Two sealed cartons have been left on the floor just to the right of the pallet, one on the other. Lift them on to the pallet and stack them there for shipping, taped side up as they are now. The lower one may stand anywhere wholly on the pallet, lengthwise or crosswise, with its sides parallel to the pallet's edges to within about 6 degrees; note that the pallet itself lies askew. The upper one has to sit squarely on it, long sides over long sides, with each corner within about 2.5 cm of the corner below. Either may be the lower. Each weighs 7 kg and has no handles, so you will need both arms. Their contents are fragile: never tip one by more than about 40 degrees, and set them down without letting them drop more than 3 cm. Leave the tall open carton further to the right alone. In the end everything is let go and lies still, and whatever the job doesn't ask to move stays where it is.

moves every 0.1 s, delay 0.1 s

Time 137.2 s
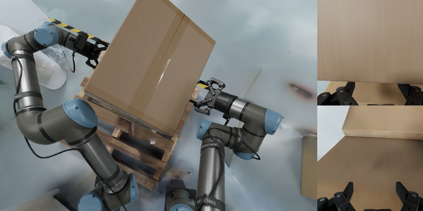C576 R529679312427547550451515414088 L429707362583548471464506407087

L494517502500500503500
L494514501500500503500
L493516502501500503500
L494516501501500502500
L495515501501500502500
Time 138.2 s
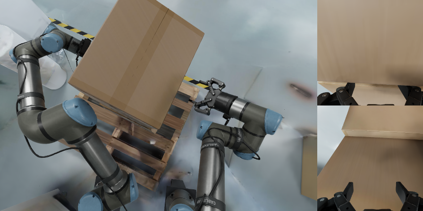C576 R529679312427547550451515414088 L424722364578556474464506407088

L499512500
L498513499500500502500
L499511499500501502500
L498517500
L499518500500501502500
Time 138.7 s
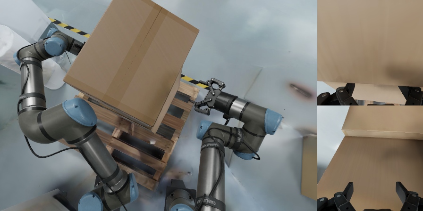C576 R529679312427547550451515414088 L422728365576560475464507407088

L499518500500500502500
L499518500501500503500
L499516499
L500515499
L501515499500501501500
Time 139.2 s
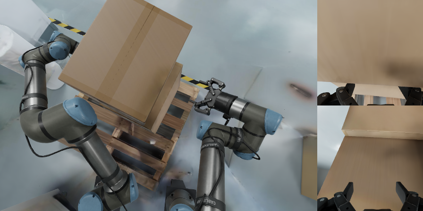C576 R529679312427547550451515414088 L420735366574563477464507407088

L500518499500500502500
L500517499
L501515498
L502515498
L503517498
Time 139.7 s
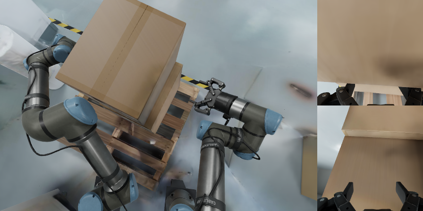C576 R529679312427547550451515414088 L420742366573565477464507407088

L503515498
L503512498
L503511498
L504512498
L504511498
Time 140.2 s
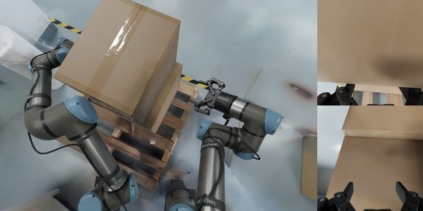C576 R529679312427547550451515414088 L420749367573565477464507407088

L503511497499501501500
L502513497
L498512497
L496509498
L480491504
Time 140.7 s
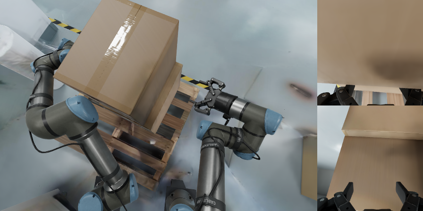C576 R529679312427547550451515414088 L420752366572565477464507407088

L466476509
L471468512504504499500
L487473510508508498500
L499486504506507499500
L500495501502504500500
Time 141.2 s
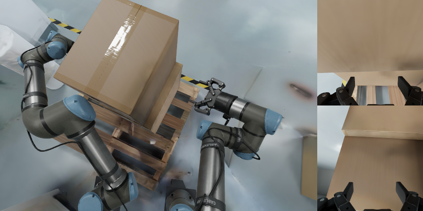C576 R529679312427547550451515414088 L411741371572566477459514410088

L500504497
L500503498
L500500500500500500500
hold
hold
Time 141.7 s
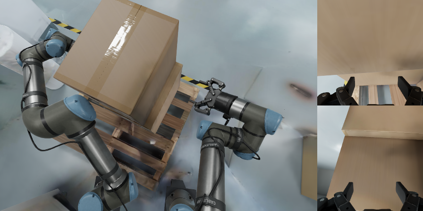C576 R529679312427547550451515414088 L411739371571566477457515411088

hold
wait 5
L505498498
L510497497498501500500
L512497497
L510499497
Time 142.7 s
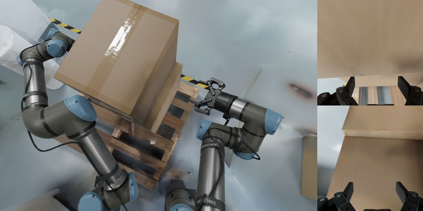C576 R529679312427547550451515414088 L412739371571566476457514411088

L508502496
L508499497
L507499498
L506499499
L507499498
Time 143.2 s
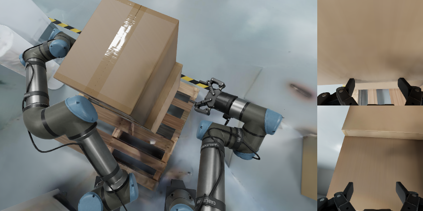C576 R529679312427547550451515414088 L416739369571566475456513411088

L509499496
L513499494
L515499492
L513499494
L512499494
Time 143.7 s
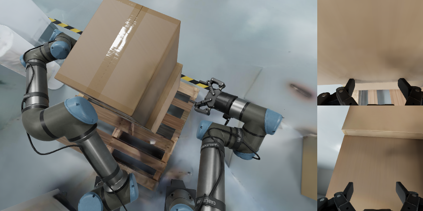C576 R529679312427547550451515414088 L418738368571567476457514411088

L512499495
L513498494
L512498494
L512498495
L511498495
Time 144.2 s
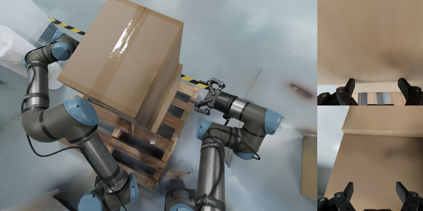C576 R529679312427547550451515414088 L421738366571566476457514411088

L510497496
L509497497
L508497498
L508497498
L509496497
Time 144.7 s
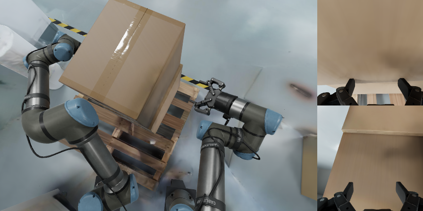C576 R529679312427547550451515414088 L422738365571566475456513411088

L509496497
L508496497
L507497498
L507497499
L507497499
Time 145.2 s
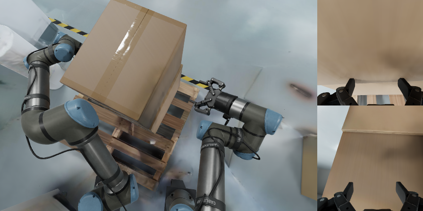C576 R529679312427547550451515414088 L423738364571566475456513411088

L507496498
L507496498
L508496498
L507497498
L508497498
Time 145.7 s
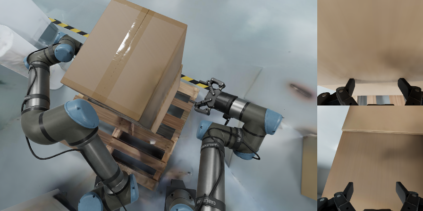C576 R529679312427547550451515414088 L424737364571566475456513411088

L507497498
L507497498
L508496498
L507496499
L507497499
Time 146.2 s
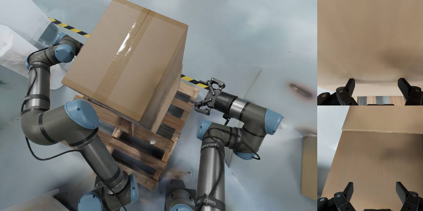C576 R529679312427547550451515414088 L425737363571566475456513411088

L506497500
L505497500
L505497500
L500500500
hold
L499501500
L499502501
L499502501
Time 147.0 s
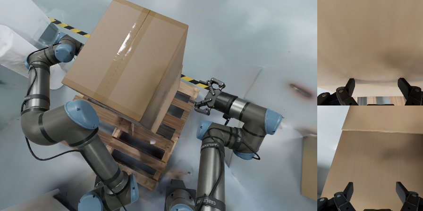C576 R529679312427547550451515414088 L425737363571566475456513411088

L499502501
L500502500
L500502500
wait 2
R503499497 L494500503
R507498495 L489498506
R508498494 L488497506
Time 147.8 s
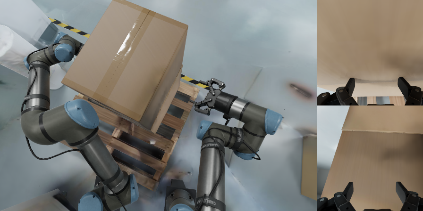C576 R530679311427547550451515414088 L424737364571566475456513411088

R507498494 L489496504
R506497494 L488495502
R507497493 L485493502
R507498493 L485493502
R508498492 L485493502
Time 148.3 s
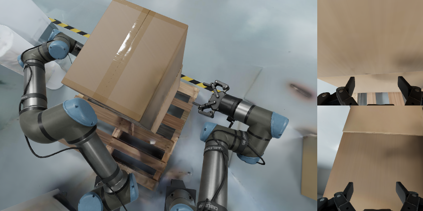C576 R533678309427547550451515414088 L418734365571566475456513411088

R508498492 L485493502
R507498493 L486494501
R506498493 L486494500
R505498493 L486494499
R506498493 L485493498
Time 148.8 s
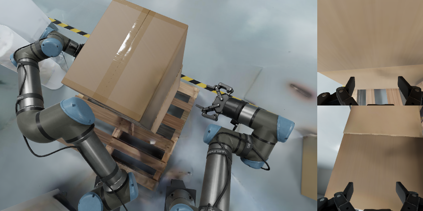C576 R536677306427547550451515414088 L412731366571566475456513411088

R506498493 L486493498
R506498493 L485493498
R506497493 L485492499
R506498494 L486493498
R506498494 L488494498
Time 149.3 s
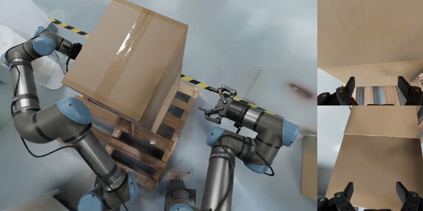C576 R539676302427547550451515414088 L405727365571566475456513411088

R504498496 L491496499
R503498496 L492496499
R503498497 L492496498
R503498496 L491496497
R503499497 L491495497
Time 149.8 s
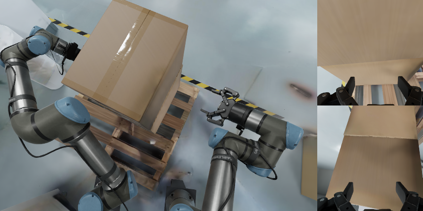C576 R540676301427547550451515414088 L402726364571566475456513411088

R503498497 L492496498
R503499497 L493495498
R502498497 L494495499
R502499498 L495497498
R502499498 L495496499
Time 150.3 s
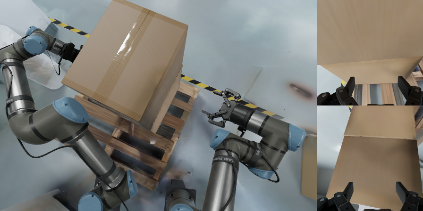C576 R541675299427547550451515414088 L398724363571566475456513411088

R502500498 L495497498
R501499499 L496496499
R501499499 L496497499
R501499499 L497496499
R502499499 L496497499
